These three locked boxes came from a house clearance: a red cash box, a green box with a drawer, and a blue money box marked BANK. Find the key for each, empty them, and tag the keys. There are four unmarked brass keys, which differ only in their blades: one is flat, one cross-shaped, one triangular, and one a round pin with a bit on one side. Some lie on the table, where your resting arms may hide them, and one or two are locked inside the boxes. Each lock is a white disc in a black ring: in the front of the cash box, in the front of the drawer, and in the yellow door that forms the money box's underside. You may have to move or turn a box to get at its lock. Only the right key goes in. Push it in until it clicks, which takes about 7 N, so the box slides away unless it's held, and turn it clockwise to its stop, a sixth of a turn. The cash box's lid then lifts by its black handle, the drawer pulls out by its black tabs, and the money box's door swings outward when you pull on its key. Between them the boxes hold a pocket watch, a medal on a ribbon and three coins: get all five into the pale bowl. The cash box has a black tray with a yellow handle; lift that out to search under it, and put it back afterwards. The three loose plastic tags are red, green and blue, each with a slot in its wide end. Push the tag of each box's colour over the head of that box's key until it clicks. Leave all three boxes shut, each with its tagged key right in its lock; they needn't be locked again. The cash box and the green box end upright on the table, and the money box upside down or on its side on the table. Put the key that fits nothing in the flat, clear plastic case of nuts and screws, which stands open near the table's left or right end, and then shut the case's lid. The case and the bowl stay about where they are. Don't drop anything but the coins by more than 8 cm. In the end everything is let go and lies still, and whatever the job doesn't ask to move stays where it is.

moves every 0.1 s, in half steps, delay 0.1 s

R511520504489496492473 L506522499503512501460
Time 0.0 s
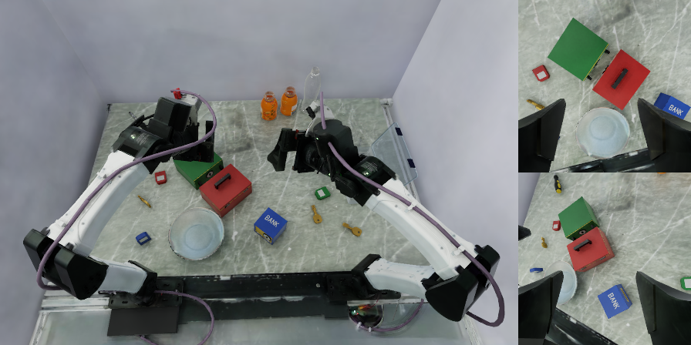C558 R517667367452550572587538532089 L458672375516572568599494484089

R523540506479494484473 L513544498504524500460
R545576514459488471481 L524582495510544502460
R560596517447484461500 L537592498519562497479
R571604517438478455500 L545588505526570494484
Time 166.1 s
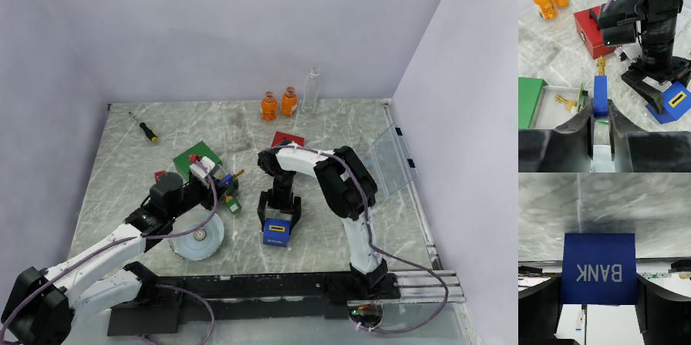C558 R514728338493587451599500486074 L477689360569525568572494430014

R500438500 L497454412493560508490
R499422503503494505490 L499472402488566512490
R498412505509490513490 L501494397483566515490
R499414507520478526490 L507518405478558515490
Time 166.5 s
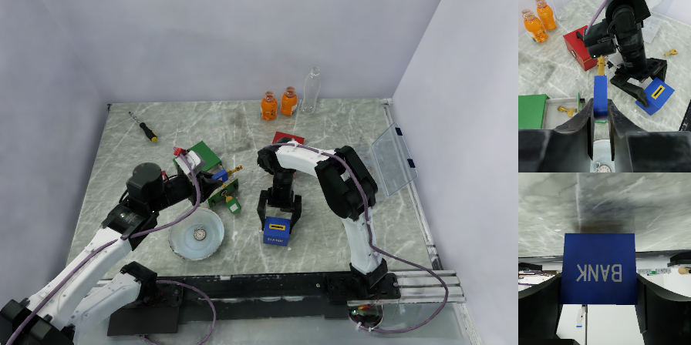C558 R514724338494586450599499487074 L475676354580521557558497419014

R502422508527466538490 L508528416478550515490
R499428512538454550490 L505532437481536512490
R500434513543446559490 L504532454485524510490
R498442514547440564490 L502532468487516506490
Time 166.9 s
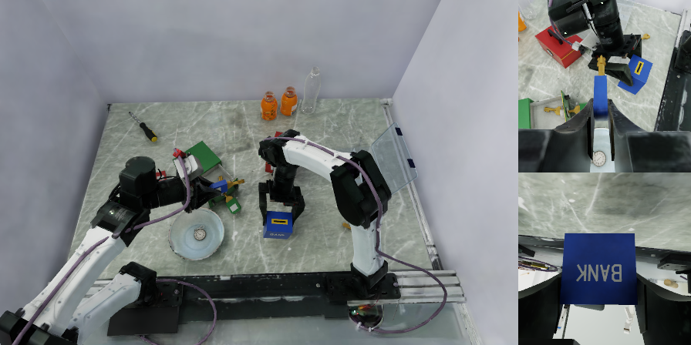C558 R515714339485591461598518505074 L476674345588526540542495410014

R495446518549436567490 L503530474489512505490
R491448522550436569490 L503526479491512504490
R488450526551434573490 L501526479491510504490
R486448525552434575490 L502526481491510504490
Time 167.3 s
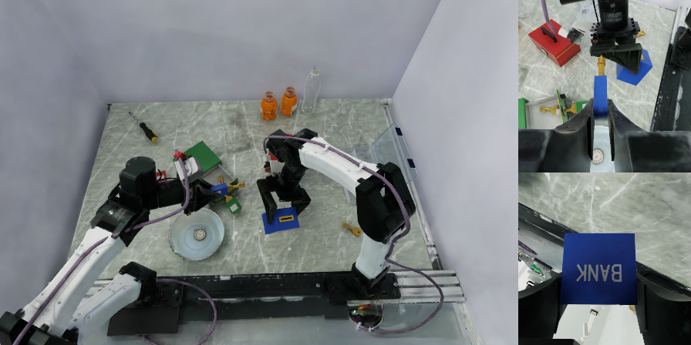C558 R516707340469591472584540537074 L476675344589527537539494408014

R484446526553432576490 L501522488491506504490
R479442526556432577490 L501518493493504504490
R477440527556432577490 L499514498
R477440525557430579490 L500508500
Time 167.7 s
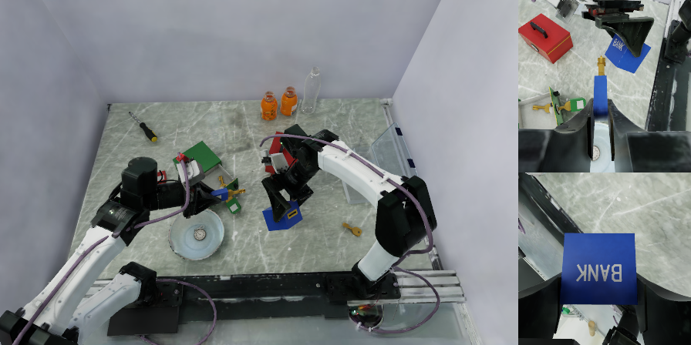C558 R517701342449584478555550567074 L476677342590530533537492407014

R477438525558430581490 L499504503
R476436523558430581490
R477434520559430583490
R475432517558430581490
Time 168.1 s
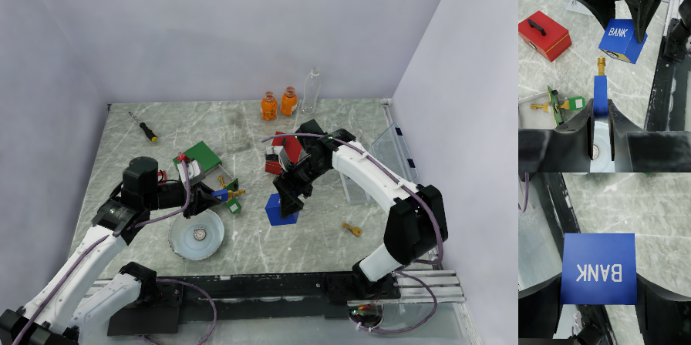C558 R517696345432570477517545587074 L476678342590530533537491407014

R477430511557432579490
R477430507550438574490
R476432510545446569490
R475440512535458558490
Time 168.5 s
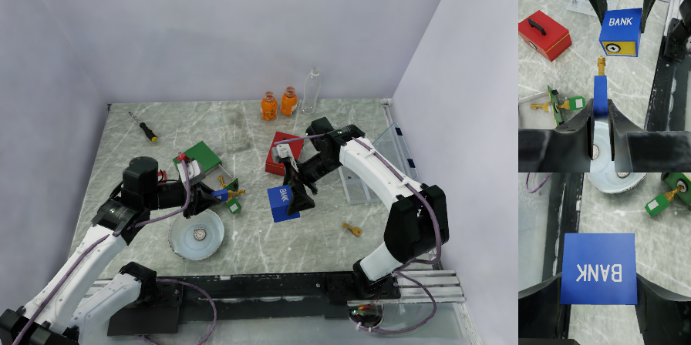C558 R517691346422555469480526594074 L476678342589530533537491407014

R478448509529466550490
R480454505521478539490
R480458505515488531490
R483462506510494524490
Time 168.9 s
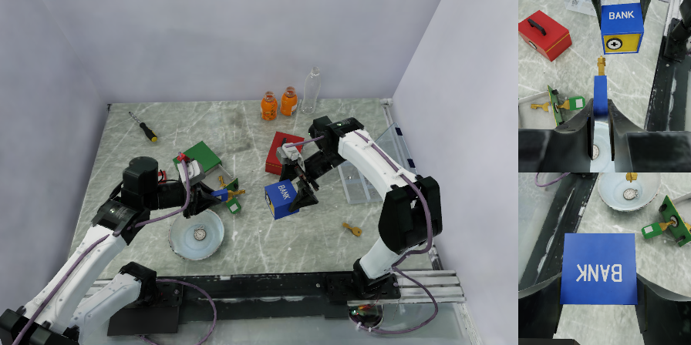C558 R517689346420548463465514593074 L476678342589530533537491407014

R482466509506498522490
R483466511505500520490
R483466511504500518490
R485470510503500516490
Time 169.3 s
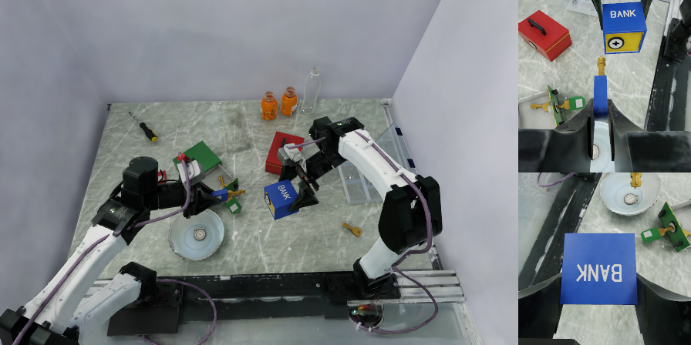C558 R516687346419546463463511592074 L476678342589530533537491407014

R487478506502500513490
R492490502499500507490
hold
hold
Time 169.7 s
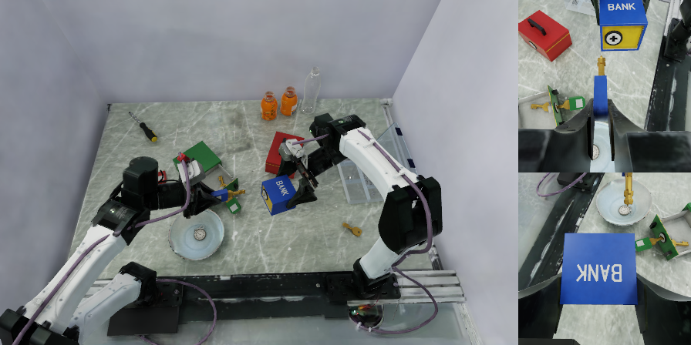C558 R514684347417541463463507592074 L476678342589530533537491407014

hold
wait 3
L505506493
L509512487
L512516483502498499490
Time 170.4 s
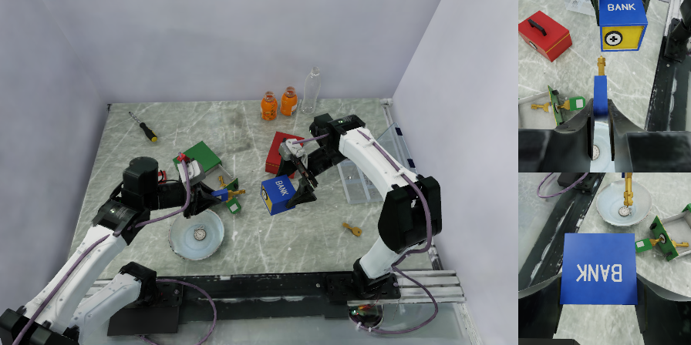C558 R514684347417541463463508592074 L476679342589531533537491407014

L512510483
L509500491504494498490
L505494497502494499490
L503492501502494499490
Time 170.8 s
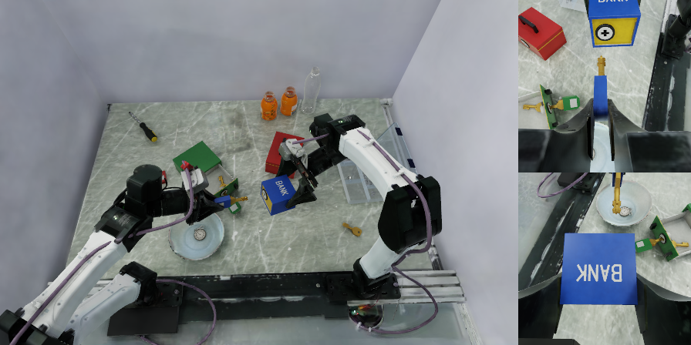C558 R514684347417541463463508592074 L478681339590530532536492407014

L501494502
L500494500
L500494500
L502494499
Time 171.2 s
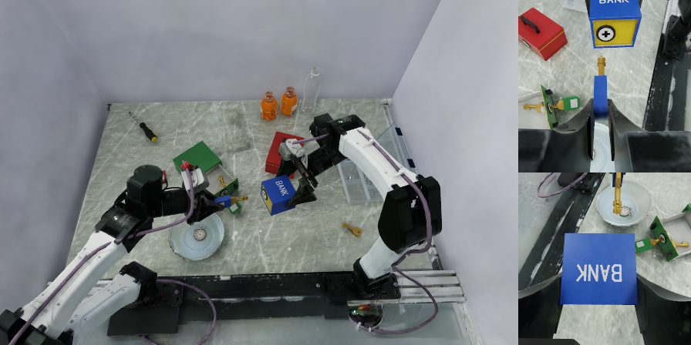C558 R514684347417541463463508592074 L478681339590530532536492407014

L502496499
L500496500
hold
hold
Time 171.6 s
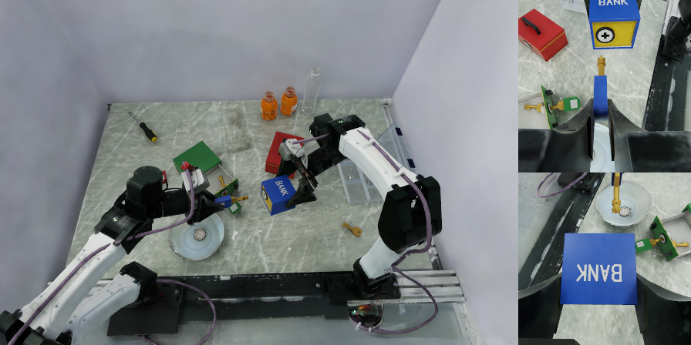C558 R514684347417541463463508592074 L478680339589530534537492408014

hold
hold
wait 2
L511504499501500497490
L521510501
